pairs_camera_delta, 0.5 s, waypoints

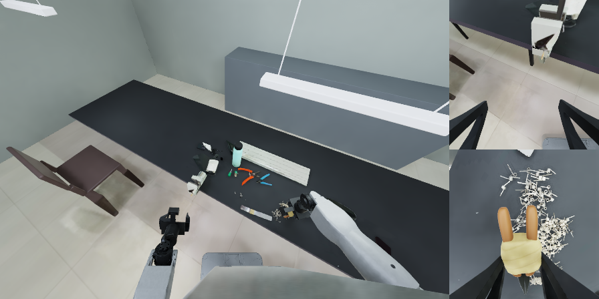R 385 353 802, 0 61 79, -19 -78 60, 40. L -237 334 725, -7 -24 97, 99 9 10, 89. Base. Camera 916, 0 -60 -80

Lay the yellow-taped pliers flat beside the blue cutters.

R: position x=-13 y=-104 z=+77 rotation rx=-0.1 ry=-13.0 rz=-17.5 grip=-40 | base forward=+0 left=+0 turn_left=+0.0
